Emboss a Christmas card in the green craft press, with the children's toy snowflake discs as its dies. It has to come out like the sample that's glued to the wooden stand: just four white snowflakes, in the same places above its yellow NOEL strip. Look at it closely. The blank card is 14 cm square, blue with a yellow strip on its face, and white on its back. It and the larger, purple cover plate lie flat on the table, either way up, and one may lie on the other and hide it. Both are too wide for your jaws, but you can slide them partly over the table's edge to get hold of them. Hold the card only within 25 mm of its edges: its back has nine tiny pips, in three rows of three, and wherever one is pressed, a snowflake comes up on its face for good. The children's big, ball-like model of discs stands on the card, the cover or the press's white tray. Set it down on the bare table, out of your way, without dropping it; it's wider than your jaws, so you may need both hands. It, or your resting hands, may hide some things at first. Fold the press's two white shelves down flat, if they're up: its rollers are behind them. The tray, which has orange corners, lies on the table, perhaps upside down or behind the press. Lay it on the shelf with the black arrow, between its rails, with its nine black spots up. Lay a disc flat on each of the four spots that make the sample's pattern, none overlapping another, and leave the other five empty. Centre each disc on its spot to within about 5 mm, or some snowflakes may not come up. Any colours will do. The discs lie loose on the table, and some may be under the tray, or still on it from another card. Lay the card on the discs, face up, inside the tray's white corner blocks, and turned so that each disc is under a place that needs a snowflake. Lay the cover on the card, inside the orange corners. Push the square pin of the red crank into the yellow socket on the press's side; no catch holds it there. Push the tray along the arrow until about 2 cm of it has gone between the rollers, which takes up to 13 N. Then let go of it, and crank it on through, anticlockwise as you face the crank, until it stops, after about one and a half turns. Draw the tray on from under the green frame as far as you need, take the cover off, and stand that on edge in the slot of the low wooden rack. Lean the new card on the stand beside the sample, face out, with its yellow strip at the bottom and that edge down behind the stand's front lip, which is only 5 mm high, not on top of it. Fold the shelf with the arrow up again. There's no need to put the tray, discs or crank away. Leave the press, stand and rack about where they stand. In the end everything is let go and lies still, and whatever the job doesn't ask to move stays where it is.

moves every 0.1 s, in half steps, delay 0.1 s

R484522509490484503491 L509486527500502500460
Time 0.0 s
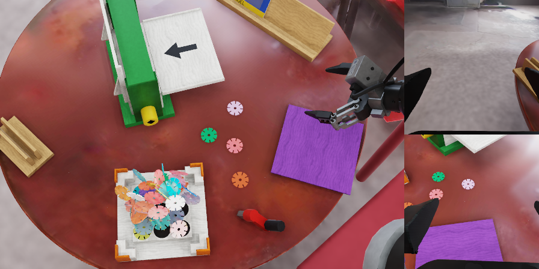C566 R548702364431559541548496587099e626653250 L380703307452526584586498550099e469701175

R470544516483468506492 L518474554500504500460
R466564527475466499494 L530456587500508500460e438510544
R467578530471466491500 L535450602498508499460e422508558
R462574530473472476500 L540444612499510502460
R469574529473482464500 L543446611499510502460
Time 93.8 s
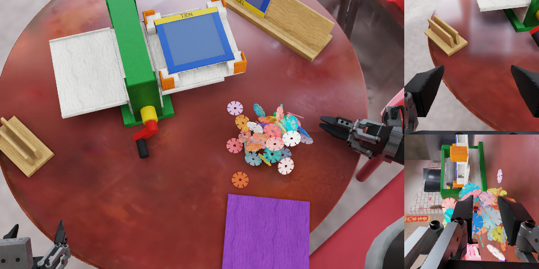C566 R556720355413515548514599495028e626621306 L427705304494553584600500507074e394647162

R505526367500516504500
R496526367502516507500e540548353
R493526369501516509500e529552337
R496528385503518508500
R488534388504514506500
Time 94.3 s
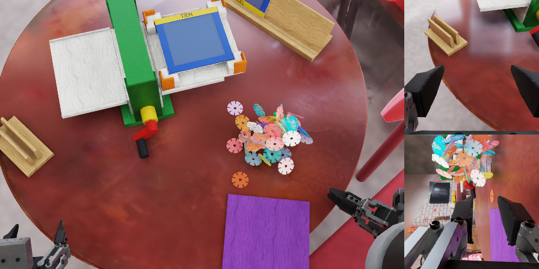C566 R557728317421509560508600495028e633634273 L427705304494553584600500507074e394647162

R479542400506508507500
R474546406505506508500e464574377
R477544427506506507500e461566386
R488540444505508504500
R494522476
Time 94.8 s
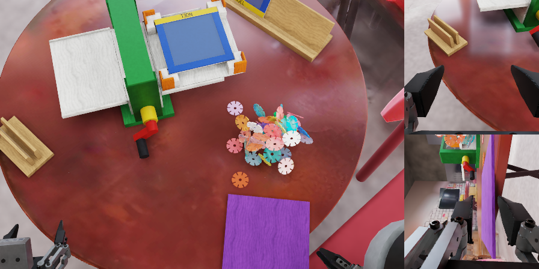C566 R551737296424502565501600499028e628648249 L427705304494553584600500507074e394647162

R499510491
Re497502490
hold
hold
hold
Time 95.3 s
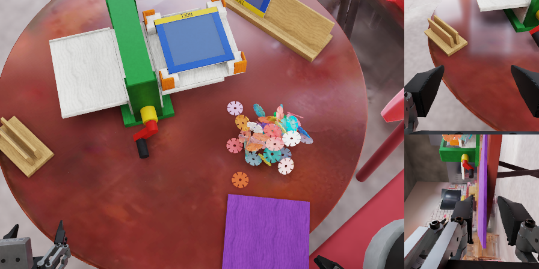C566 R550739294424500565501600500028e626652245 L427705304494553584600500507074e394647162

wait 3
R488500508501500503492
R478502519500500504492
R474500522500500504494
R478498517e492506482
R486498509e493500478
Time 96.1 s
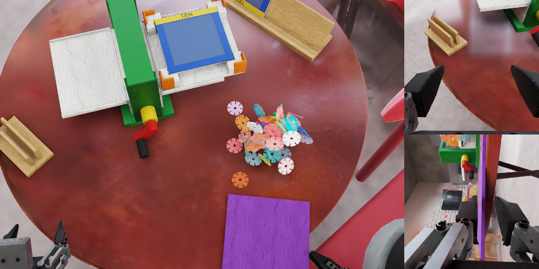C566 R546740296424500565499600500021e625653245 L427705304494553584600500507074e394647162

R497496507
R499496502500500500480
R500498500500500500480
R499498502500500500490
hold
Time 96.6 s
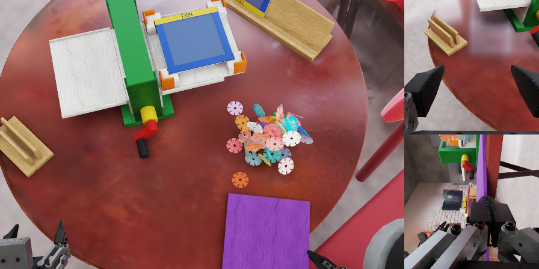C566 R546739297424499565499600500004e624653243 L427705304494553584600500507074e394647162

hold
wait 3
R499486502
R500472500
R498466499
R498466499e504474478
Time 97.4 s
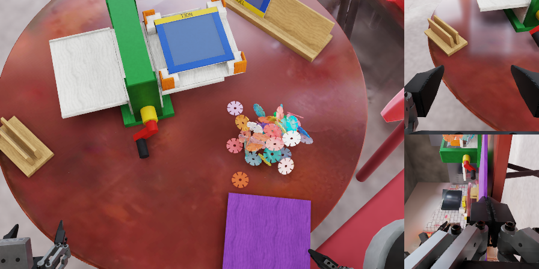C566 R546737297424500565500600500004e625651243 L427705304494553584600500507074e394647162

R497478501e501484477
R501490503
R499496502
R498496499
R498496499
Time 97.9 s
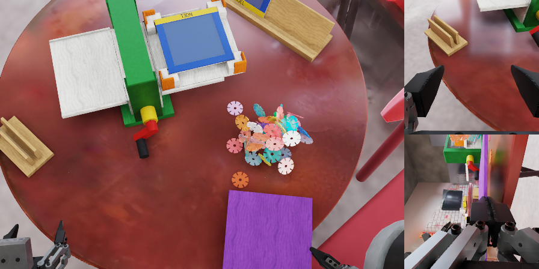C566 R546733297424500565500600500004e627646241 L427705304494553584600500507074e394647162

R498496499
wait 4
R502468507
R505440515500498500497
R506406528
R506384534501496498497e529394503
R503380553e525392508
R504386572503496499497
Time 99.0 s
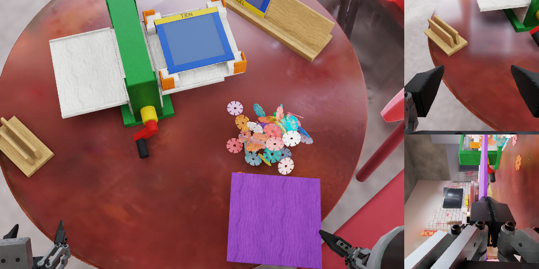C566 R548711305423501564501600499004e633629245 L427705304494553584600500507074e394647162

R496416599502492501497
R491446617502492501497e512474547
R489472627504494500497e507508543
R492488632502494501497
R489496633502492501497
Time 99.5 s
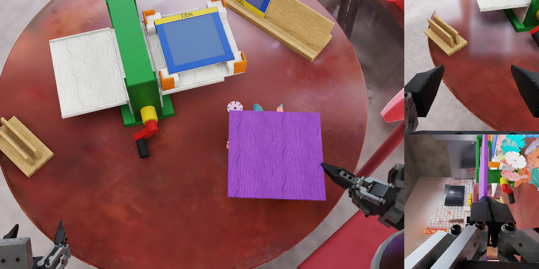C566 R547698334419501559500600499004e636620257 L427705304494553584600500507074e394647162

R491498634503494499497
R487500632503494499497e495542567
R481502632503492499497e491546572
R469502630503490499497
R458504625503488497497
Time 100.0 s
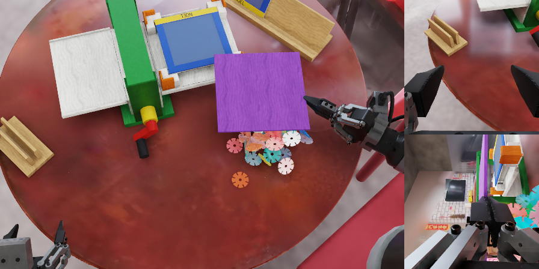C566 R541698367415500552500600499004e634630277 L427705304494553584600500507074e394647162

R444510611503488499497
R436512604501486498497e462548592
R426514596501484498497
R424510597503486499497
R425512587501486498497
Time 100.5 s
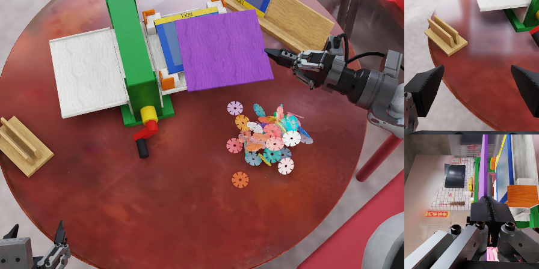C566 R524700389409500541500600500004e626641298 L427705304494553584600500507074e394647162

R431510583500486500497
R459522557502492501497
R484532537e464528533
R499528514e483504521
R503512508
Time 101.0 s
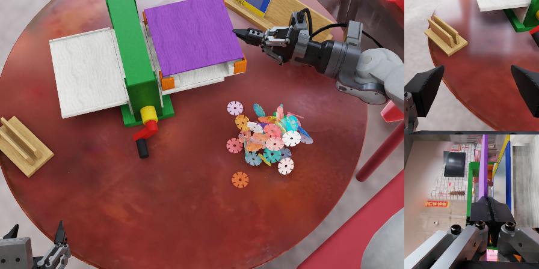C566 R512705402406500533500600501004e614655309 L427705304494553584600500507074e394647162

R503500508
R502498505
R503500503
hold
hold
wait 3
